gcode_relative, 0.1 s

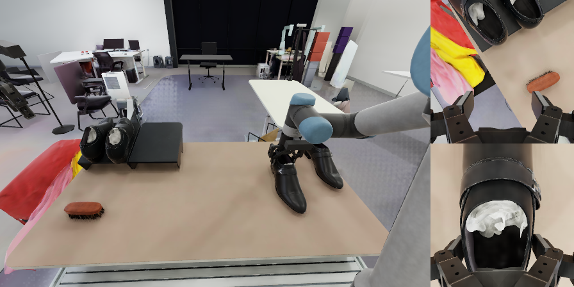R 531 -307 69, 1 0 -100, 0 100 0, 76. L 443 542 359, 15 -1 -99, -51 -86 -6, 66. Camera -21 10 573, 81 -3 -59, -3 -100 1

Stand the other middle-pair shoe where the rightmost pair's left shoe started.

T1 G91 G1 X0.2 Y0.0 Z7.6 A-0.2 B0.2 C0.0 S85.0
T2 G91 G1 X0.0 Y0.0 Z0.0 A0.0 B0.0 C0.0 S66.0
